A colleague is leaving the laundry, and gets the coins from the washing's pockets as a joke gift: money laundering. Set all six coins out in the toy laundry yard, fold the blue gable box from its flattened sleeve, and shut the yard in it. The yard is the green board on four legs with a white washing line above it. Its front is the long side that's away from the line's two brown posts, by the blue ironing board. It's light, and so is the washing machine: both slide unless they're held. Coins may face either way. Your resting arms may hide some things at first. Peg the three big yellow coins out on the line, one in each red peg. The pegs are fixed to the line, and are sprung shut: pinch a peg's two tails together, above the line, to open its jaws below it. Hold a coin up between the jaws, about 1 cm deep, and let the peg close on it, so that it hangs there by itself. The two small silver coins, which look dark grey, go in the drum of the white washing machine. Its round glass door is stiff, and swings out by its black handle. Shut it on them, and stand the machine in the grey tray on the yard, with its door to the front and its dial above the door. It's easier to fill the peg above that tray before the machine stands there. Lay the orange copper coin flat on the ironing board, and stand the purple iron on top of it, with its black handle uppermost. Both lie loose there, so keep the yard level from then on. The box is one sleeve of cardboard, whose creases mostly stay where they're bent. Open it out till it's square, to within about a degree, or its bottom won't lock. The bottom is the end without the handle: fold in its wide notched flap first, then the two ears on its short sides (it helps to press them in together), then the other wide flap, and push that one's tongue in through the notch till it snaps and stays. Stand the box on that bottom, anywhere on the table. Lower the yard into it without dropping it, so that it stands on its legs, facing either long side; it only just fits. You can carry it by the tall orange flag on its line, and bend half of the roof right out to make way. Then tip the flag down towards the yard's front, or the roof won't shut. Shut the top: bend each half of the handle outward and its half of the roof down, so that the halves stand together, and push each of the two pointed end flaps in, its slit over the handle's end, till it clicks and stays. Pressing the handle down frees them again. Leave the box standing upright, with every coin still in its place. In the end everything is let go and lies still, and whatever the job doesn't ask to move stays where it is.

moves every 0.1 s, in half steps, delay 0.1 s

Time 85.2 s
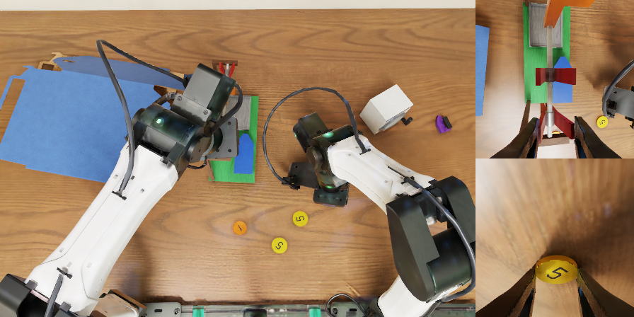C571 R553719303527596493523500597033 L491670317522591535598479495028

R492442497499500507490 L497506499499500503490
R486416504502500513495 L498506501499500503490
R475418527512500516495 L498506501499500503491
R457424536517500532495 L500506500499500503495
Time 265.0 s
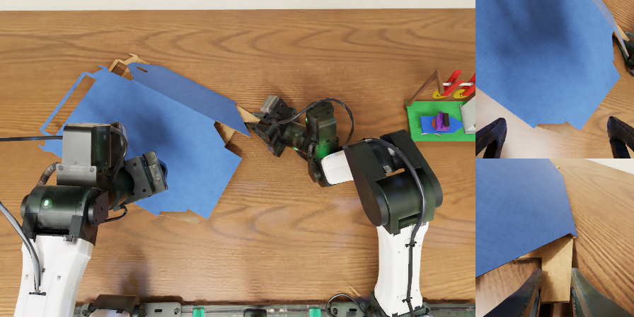C571 R507716346419534548551500586024 L456674301517589542592470526083

R576492477499522498490 L482514524479454492500
R560492487500518500490 L484506518487464495500
R540492496500514500490 L484506518485462496500
R525492501500510500490 L481510520482460495500
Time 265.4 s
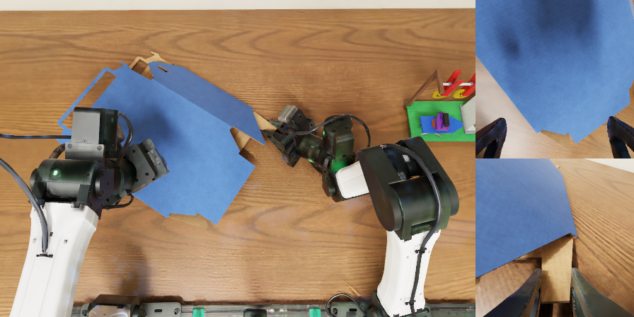C571 R516716342423534554558500582024 L455678303515593533583470547083

R520492504499508498490 L483506519486466498500
R520492504499508498490 L482508518486466498500
R520492504499508498490 L482504518488468497500
R520492504499508498490 L481506520486468498500
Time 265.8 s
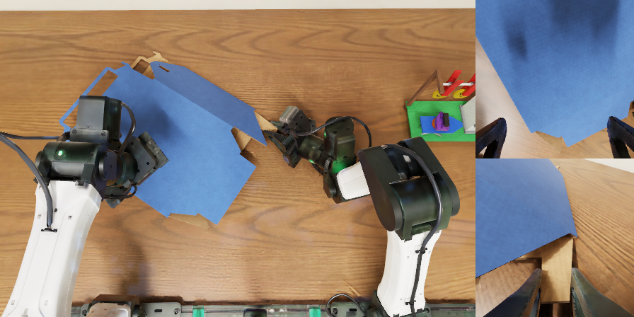C571 R516716342423534554558500581024 L454681305514596525574473561083

R520490504499508498490 L483504515491476500500
R520490506499508498490 L485502516493476499500
R518492505500508500490 L485502516491476500500
R518490505500508500490 L485506516488474499500
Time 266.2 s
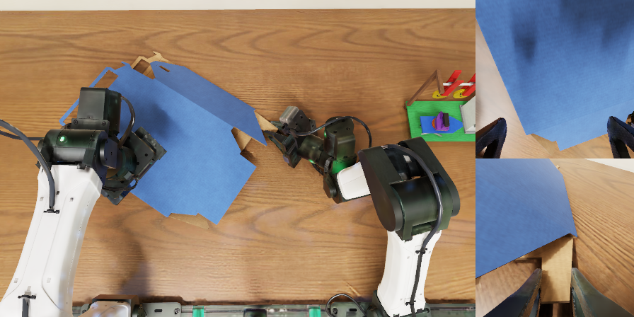C571 R517716342424535554558500581024 L453683306513597520567476571083

R518492505500508500490 L485508516488474497500
R518492505500508500490 L486502513493480499500
R520492504500508500490 L487496510496486500500
R520492504500508500490 L491492509499490503500
